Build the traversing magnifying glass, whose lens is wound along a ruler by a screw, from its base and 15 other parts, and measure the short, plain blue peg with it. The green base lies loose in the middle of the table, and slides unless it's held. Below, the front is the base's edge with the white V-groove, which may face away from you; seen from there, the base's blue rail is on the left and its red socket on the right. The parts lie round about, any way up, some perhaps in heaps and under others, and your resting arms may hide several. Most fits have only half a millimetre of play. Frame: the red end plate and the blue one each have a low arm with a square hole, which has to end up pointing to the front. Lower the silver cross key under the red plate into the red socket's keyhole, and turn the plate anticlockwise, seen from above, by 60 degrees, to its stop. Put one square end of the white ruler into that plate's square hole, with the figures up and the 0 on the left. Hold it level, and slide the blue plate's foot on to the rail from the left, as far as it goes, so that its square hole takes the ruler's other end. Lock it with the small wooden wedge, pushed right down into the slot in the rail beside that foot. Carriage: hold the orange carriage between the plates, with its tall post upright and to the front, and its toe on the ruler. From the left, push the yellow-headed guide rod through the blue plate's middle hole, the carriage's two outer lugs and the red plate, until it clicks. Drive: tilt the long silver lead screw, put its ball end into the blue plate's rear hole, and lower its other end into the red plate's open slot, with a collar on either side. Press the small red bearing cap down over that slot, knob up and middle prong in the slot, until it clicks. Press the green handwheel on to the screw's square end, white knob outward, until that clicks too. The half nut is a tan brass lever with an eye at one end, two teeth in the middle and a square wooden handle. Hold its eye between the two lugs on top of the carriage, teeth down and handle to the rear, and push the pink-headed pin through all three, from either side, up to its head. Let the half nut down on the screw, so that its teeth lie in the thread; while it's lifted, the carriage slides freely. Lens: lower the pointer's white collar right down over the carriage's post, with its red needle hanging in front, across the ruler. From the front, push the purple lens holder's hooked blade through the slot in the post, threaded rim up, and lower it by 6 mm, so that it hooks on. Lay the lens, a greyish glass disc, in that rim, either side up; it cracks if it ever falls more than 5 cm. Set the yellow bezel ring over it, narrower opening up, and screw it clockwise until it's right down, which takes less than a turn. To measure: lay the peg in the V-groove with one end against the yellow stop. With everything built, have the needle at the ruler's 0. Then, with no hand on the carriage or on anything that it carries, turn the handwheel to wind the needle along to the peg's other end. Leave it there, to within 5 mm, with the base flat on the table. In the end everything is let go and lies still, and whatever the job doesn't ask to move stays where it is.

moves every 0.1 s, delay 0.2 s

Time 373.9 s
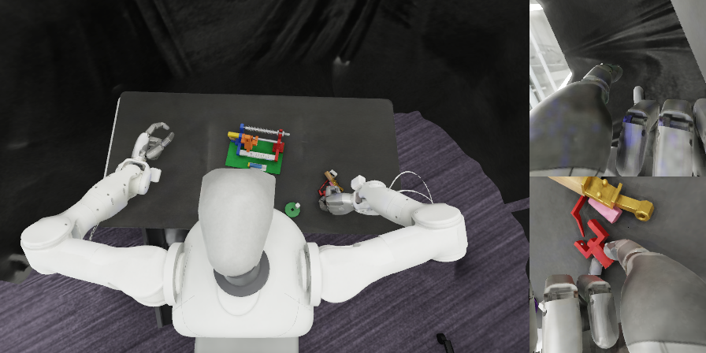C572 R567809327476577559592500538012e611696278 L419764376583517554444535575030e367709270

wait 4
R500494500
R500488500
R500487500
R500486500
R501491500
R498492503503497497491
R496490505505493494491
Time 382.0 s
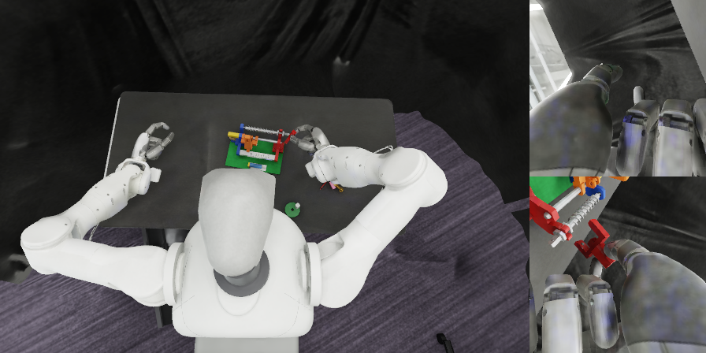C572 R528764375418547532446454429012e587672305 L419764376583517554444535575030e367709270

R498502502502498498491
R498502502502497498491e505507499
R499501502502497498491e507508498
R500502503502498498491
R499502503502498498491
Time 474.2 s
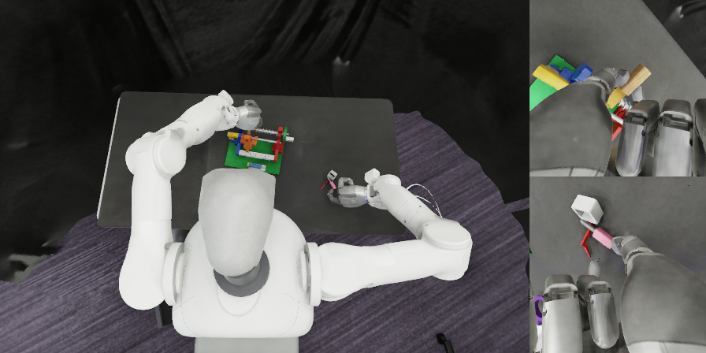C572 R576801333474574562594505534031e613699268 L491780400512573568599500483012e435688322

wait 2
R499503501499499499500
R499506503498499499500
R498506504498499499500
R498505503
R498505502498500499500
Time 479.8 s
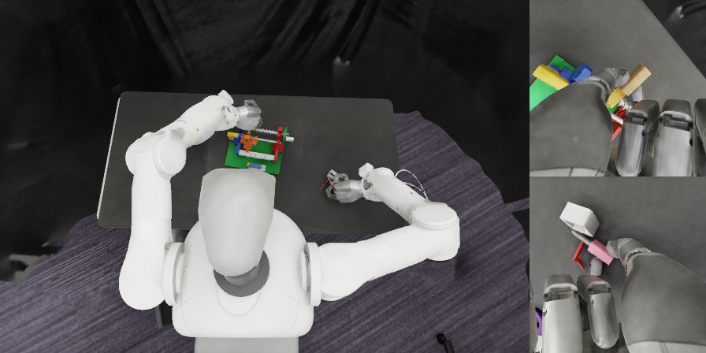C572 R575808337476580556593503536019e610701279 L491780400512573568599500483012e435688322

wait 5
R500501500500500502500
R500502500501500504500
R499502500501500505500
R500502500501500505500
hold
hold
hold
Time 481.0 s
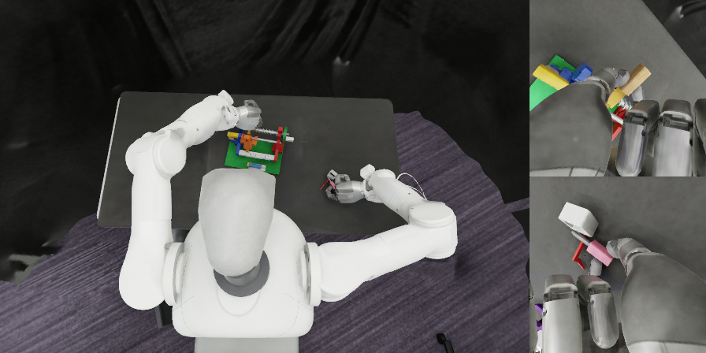C572 R575809337471577557593508536019e609703280 L491780400512573568599500483012e435688322

hold
R500500500500500501480
R500500500500500500480
R500500500500500500491
R500499500500500500491
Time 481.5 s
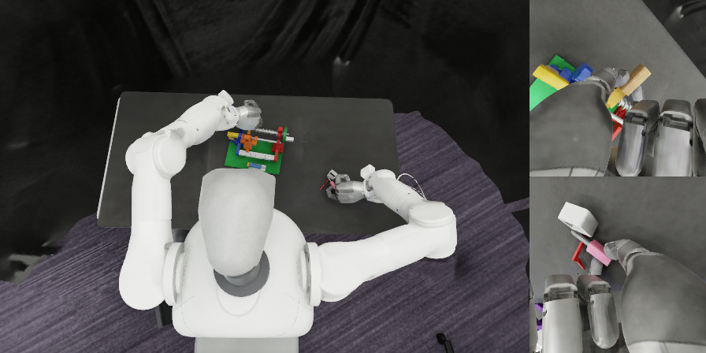C572 R575809337471577557593509536013e609703281 L491780400512573568599500483012e435688322

R500500500500500500491
hold
hold
hold
hold
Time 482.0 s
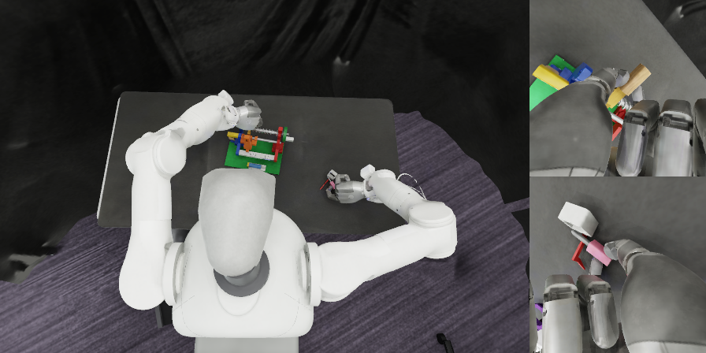C572 R575809337471577557593509536013e610703280 L491780400512573568599500483012e435688322

R501494499
R502488497
R502486497
R502487497
R497489501502499499491
R492491505503497498491
R490492506504497497491
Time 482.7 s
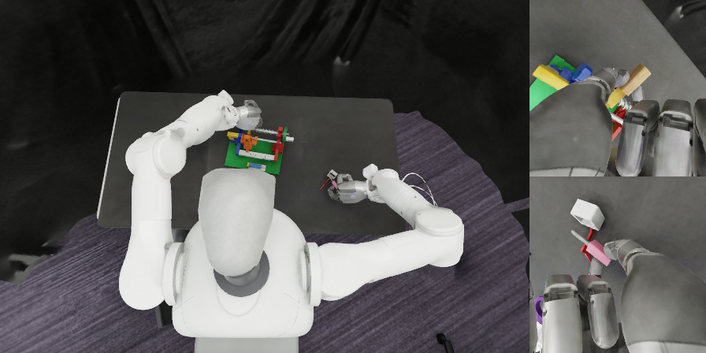C572 R575803336471577557593508537012e611700275 L491780400512573568599500483012e435688322

R490492506504498497491
R491492506504497497491
R491492506504497497491
R493494504502498498491
R492495505502498498491
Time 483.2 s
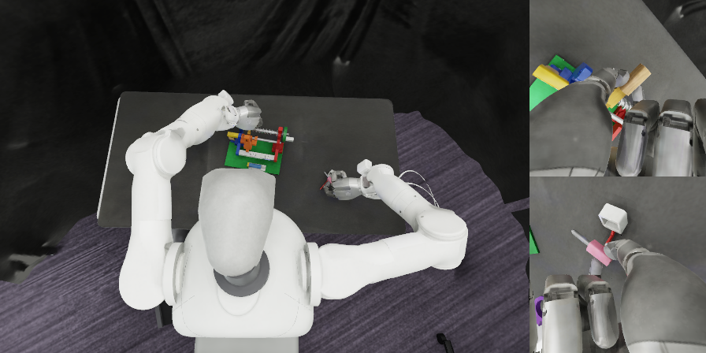C572 R570799340472574561591500542012e612699274 L491780400512573568599500483012e435688322

R490495506504497497491
R489495507505497497491
R489495506504497497491
R488495506504497497491
R490495506504497497491
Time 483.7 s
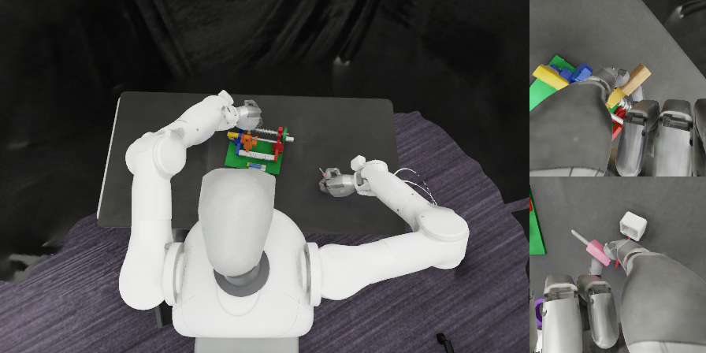C572 R565796343473572564588493546012e612698275 L491780400512573568599500483012e435688322

R490496506504497497491
R489497507504497497491e496495510
R488498507504497497491e496495511
R487497508505496497491
R488498507504496496491
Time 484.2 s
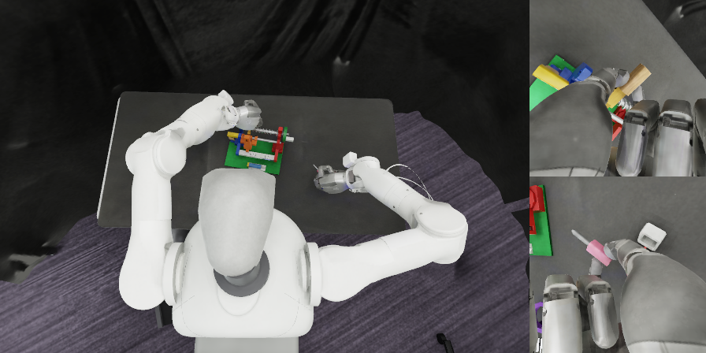C572 R560794347473569568585484550012e611697277 L491780400512573568599500483012e435688322

R491498505503498497491
R491498505503498498491
R489498506504497497491
R488498506505496496491
R488498507505496496491
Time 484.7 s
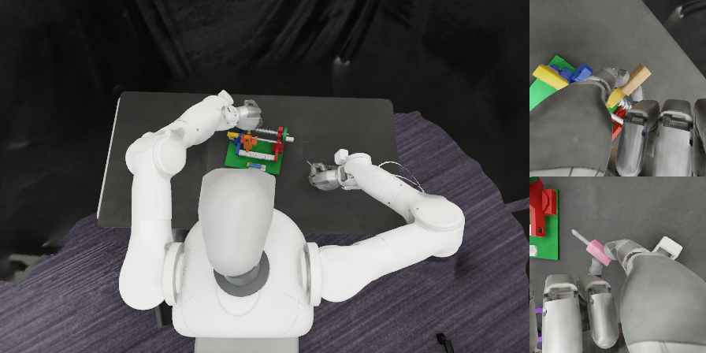C572 R554793350473565571581475553012e609696281 L491780400512573568599500483012e435688322

R488498507504496497491
R491499505503498498491
R491499505503498497491
R489498506504497497491
R487497507504496497491
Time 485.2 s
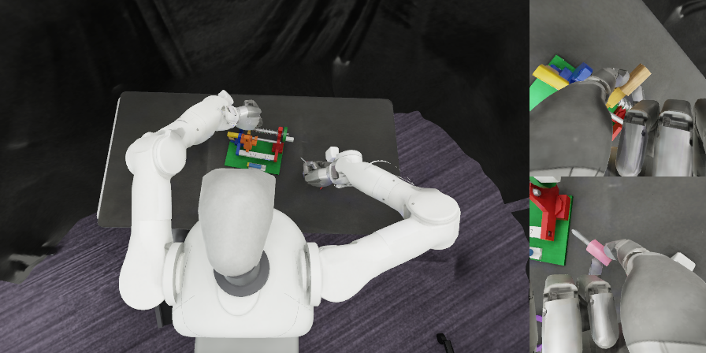C572 R549792354473562574576466556012e607696286 L491780400512573568599500483012e435688322

R488498506504496496491
R488498507505496496491
R491498505503498498491
R491498504503498498491
R489498506504497497491
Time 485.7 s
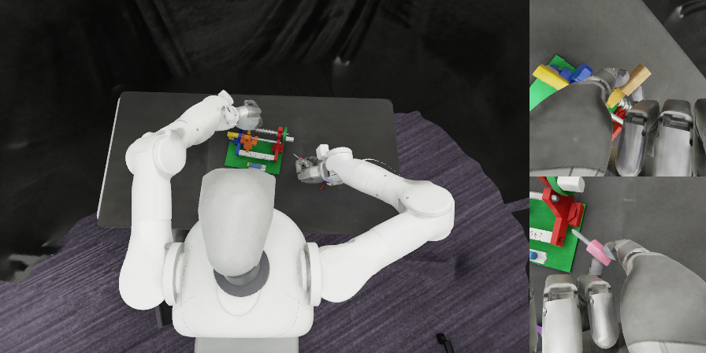C572 R543790358472558577569457558012e605695290 L491780400512573568599500483012e435688322

R488498507505496496491
R488498507505496496491e496506506
R487498507504497497491e496507506
R491499504502498498491
R492499504503497497491
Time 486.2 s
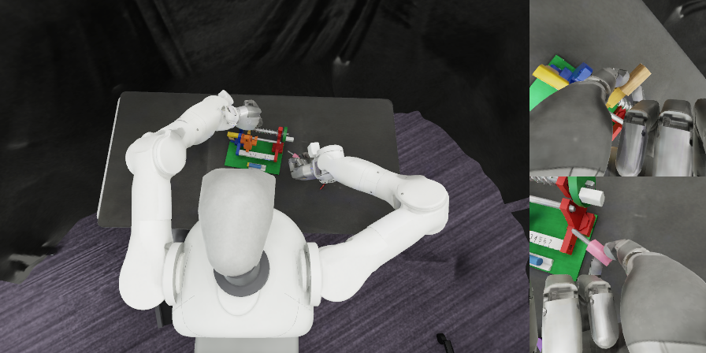C572 R537789361471553579563448558012e602696294 L491780400512573568599500483012e435688322

R489499506504497497491
R487498507505497497491
R488498507505496496491
R488498506504496496491
R491498505503498498491
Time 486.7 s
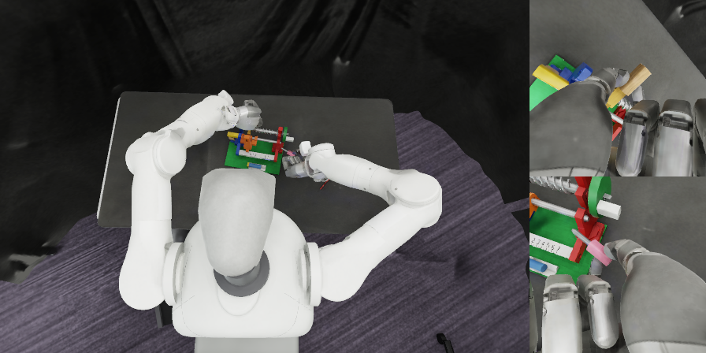C572 R531788365470550581557441557012e599697298 L491780400512573568599500483012e435688322

R491498505503498498491
R489499506504497496491e495506506
R488498507505496496491e494506506
R488499506504496497491
R488498507504496497491
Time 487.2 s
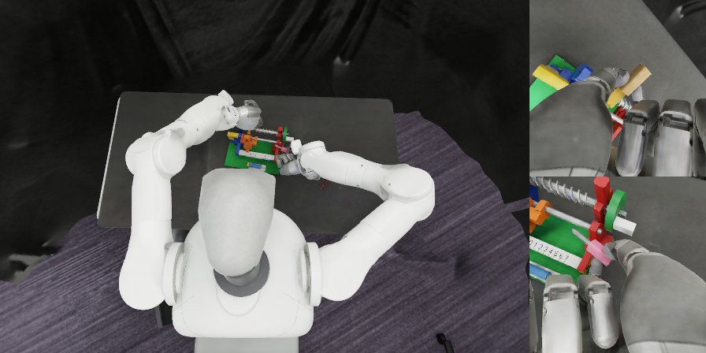C572 R526787368468546583549433556012e596698303 L491780400512573568599500483012e435688322

R491499505503498497491
R491500505503498497491
R489501506504497497491
R489502507505496497491
R489502506504497497491
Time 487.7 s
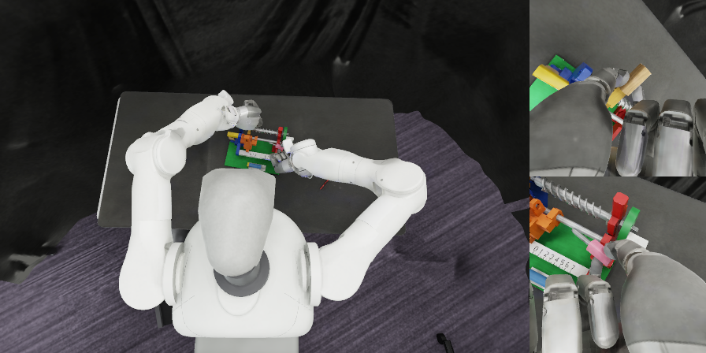C572 R520786372466542584542427554012e592698307 L491780400512573568599500483012e435688322

R490501505503498497491
R491501504503497498491
R494501503502498499491
R495502503502499498491
R495503503502498498491
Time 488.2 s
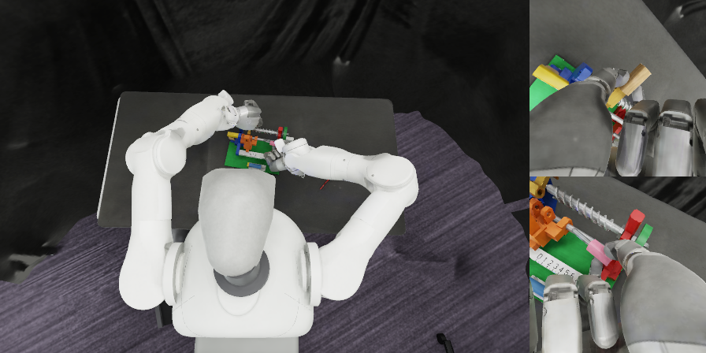C572 R515787375464538585535421551012e587699311 L491780400512573568599500483012e435688322

R494503503502498499491
R495502503502499499491
R495502502502499498491
R496502502
R496502502501499499491
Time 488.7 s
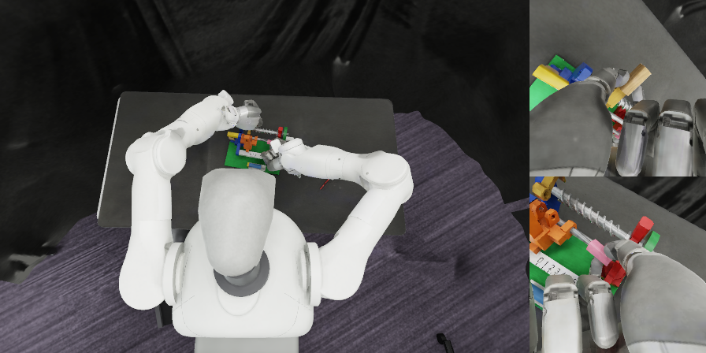C572 R513788377463536585532419549012e585700313 L491780400512573568599500483012e435688322

R497502502
R497501502501499499491
R497501501e493495504
R497502501501499499491e493495504
R497501502
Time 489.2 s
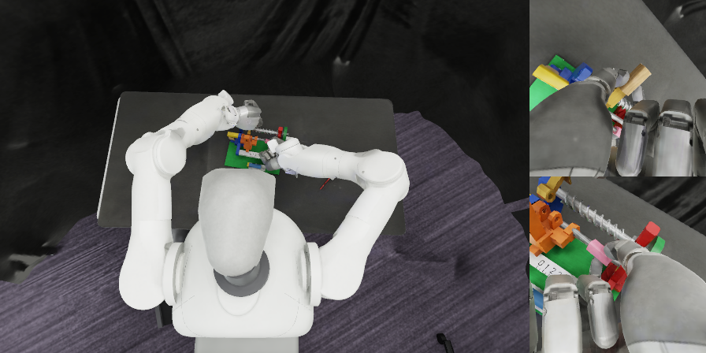C572 R511789378462536585529417548012e582700314 L491780400512573568599500483012e435688322

R497501502501499499491
R497501501
R498501501501499499491
R498501501
R497502501501499499491
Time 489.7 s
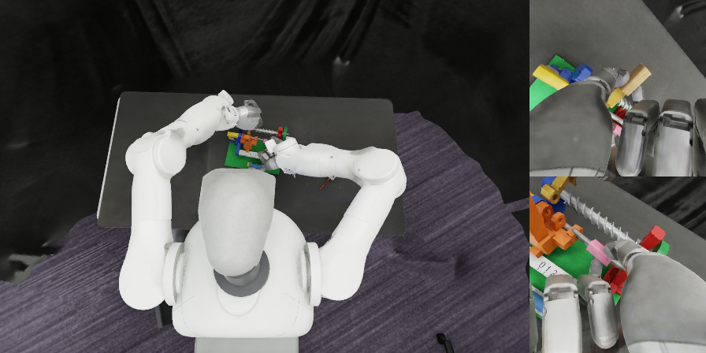C572 R510789379461535585527416547012e580700316 L491780400512573568599500483012e435688322

R497502502
R498501502501499500491
Re496496502
Re496495502
hold
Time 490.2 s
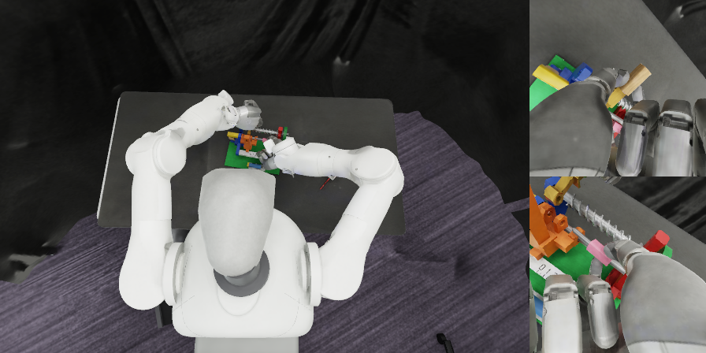C572 R508790379460534585525415546012e579700317 L491780400512573568599500483012e435688322

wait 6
L500502500
L499504500
L499504500
L500504500499499500490
L500504500
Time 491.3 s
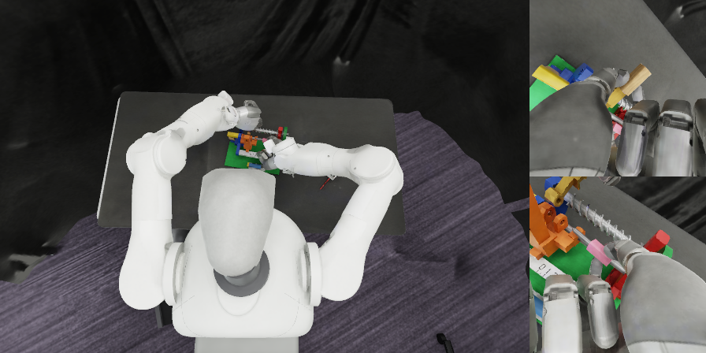C572 R508790379460534585525415546012e578699317 L491780400512573568599500483012e435688322

L500504499
L500503499
L500503500
L499503500
L499502499
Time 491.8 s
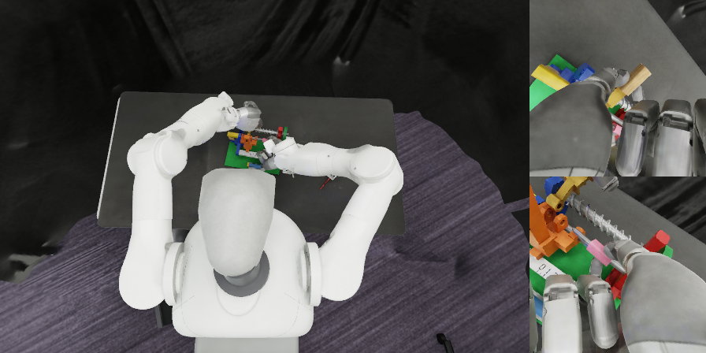C572 R508790379460534585525415546012e578699317 L491782400511573567599499484012e435690322

L500503499
L500504499
L500503499
L499502500
L499503499
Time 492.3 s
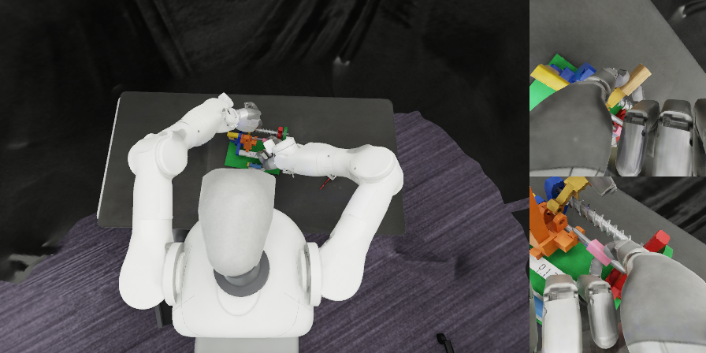C572 R508790379460534585526415546012e578699317 L491783400511573567599499484012e435690322

L500503499
L500502500
hold
hold
hold
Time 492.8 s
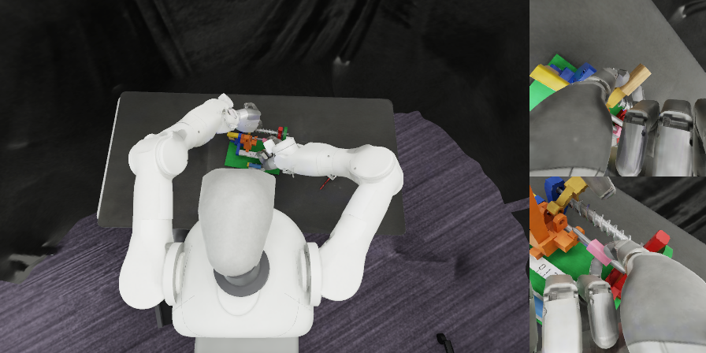C572 R508790379460534585526415546012e578699317 L491784400511573567599499484012e435691323

L500502499499501500490
L499503498500502499490
L499504498500503498490
L499503499
L499502500
L499503500
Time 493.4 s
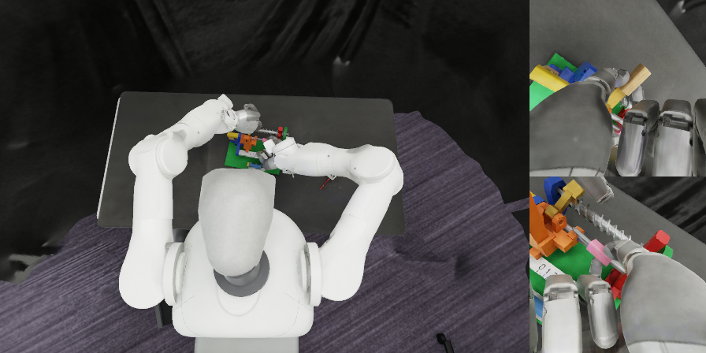C572 R508790379460534585526415546012e578699317 L491785399514573567598498481012e435692323

L499504499
L499503499
hold
hold
hold
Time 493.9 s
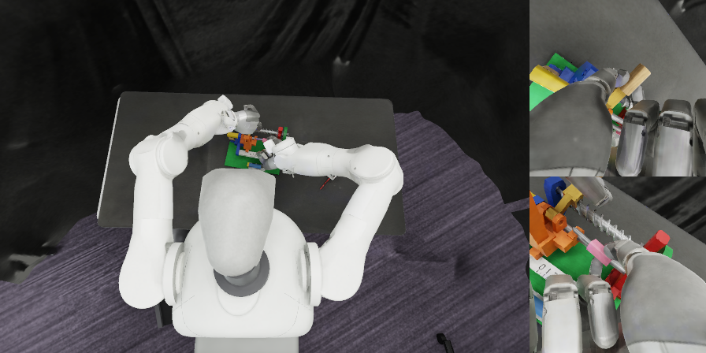C572 R508790379460534585526415546011e578699317 L491786399515573567598497481012e435693323

hold
L499499500503500500490
L498498500506500500490
L498499500504499500490
hold
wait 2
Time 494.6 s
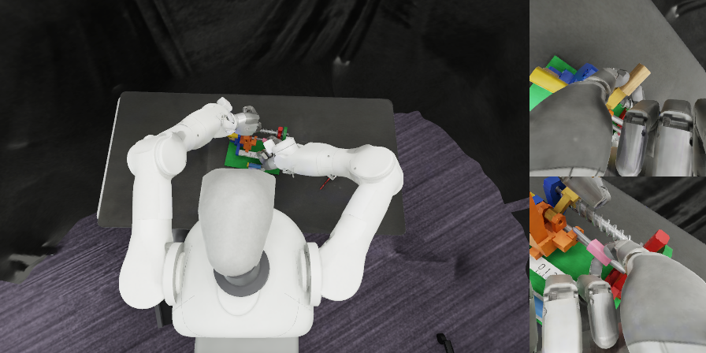C572 R508790379460534585526415546011e578699317 L490786399515569570598498481012e434691323

hold
R499500500500499500492
R497500500500497500492
R497500500500496500492
R497500501500496500492
R497500501500496500492
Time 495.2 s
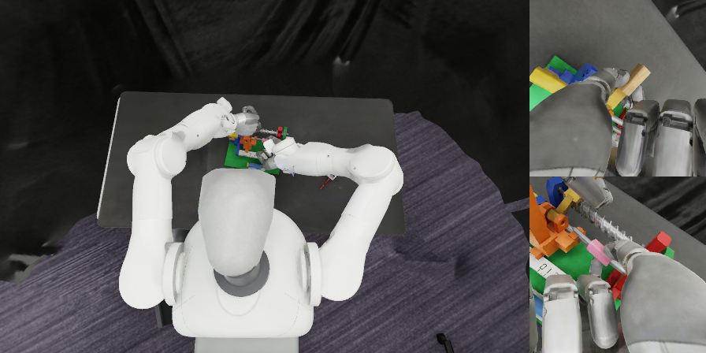C572 R508790379458534584524415546011e578699317 L490786399514569570598498482012e434691323

R498500500500497500492
hold
hold
hold
hold
